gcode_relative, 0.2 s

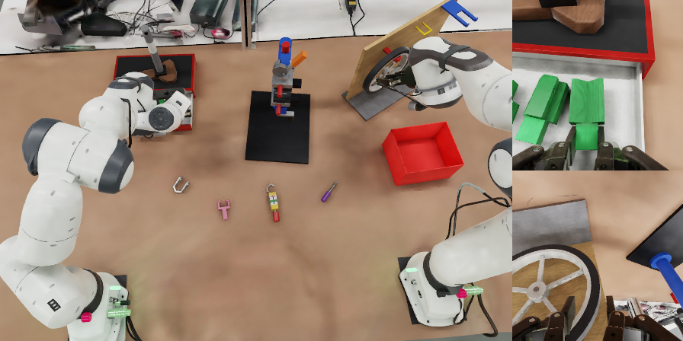R 607 -440 220, 49 42 -76, -47 86 18, 39. L 639 291 28, 57 4 -82, 8 -100 0, 25. Camera -164 24 1267, 41 -2 -91, -6 -100 -1

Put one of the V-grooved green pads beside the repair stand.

T1 G91 G1 X0.0 Y0.0 Z0.0 A0.0 B0.0 C0.0 S37.8
T2 G91 G1 X0.0 Y0.2 Z3.6 A0.0 B-0.1 C-0.1 S0.0
